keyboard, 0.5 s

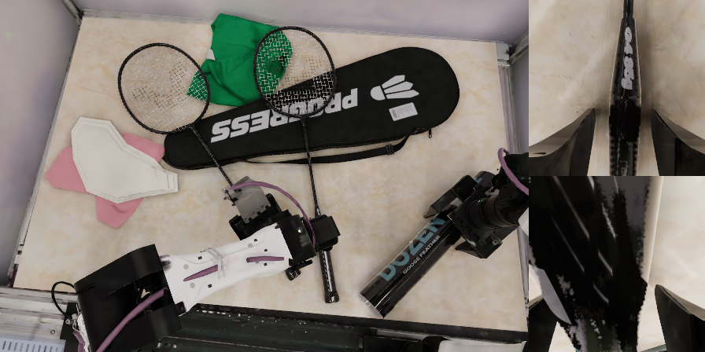R 397 753 79, 6 100 4, 64 0 -77, 86. L -13 755 80, -33 83 44, 80 0 60, 51. Camera 776, -1 97 26, 100 1 0

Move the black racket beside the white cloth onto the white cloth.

R> a1 s1 L> f1 x1
